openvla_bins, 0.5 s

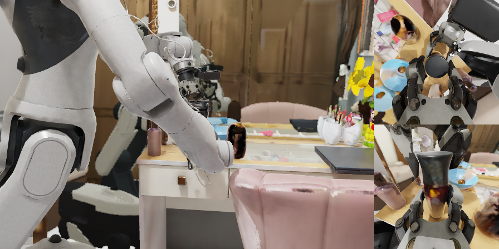R 31 20 1191, -17 -26 95, 99 -2 17, 57. L 32 -38 1175, 28 94 -20, -79 12 -60, 51. Camera 345, 1 -98 -20

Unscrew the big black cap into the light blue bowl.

129 128 128 126 199 142 36 128 127 128 129 54 114 22
